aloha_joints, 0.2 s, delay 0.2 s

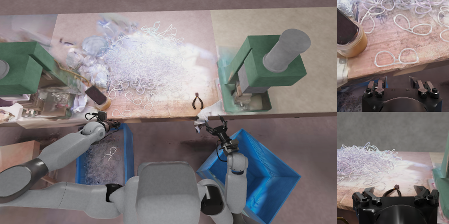R joints -98 65 71 136 38 -34 -27, 415 -310 144, 92 29 -25, 29 -96 -2, 88. L joints -102 -38 149 -127 -134 21 -20, 434 286 70, 46 -9 -88, -20 -98 0, 49. Camera 79 -38 1154, 35 -1 -94, -3 -100 0
[-1.773, -0.656, 2.608, -2.213, -2.335, 0.375, -0.357, 0.56, -1.711, 1.127, 1.246, 2.369, 0.655, -0.597, -0.464, 1.00]

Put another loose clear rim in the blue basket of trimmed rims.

[-1.633, -0.701, 2.489, -2.126, -2.368, 0.362, -0.351, 0.57, -1.711, 1.127, 1.246, 2.369, 0.655, -0.597, -0.464, 1.00]
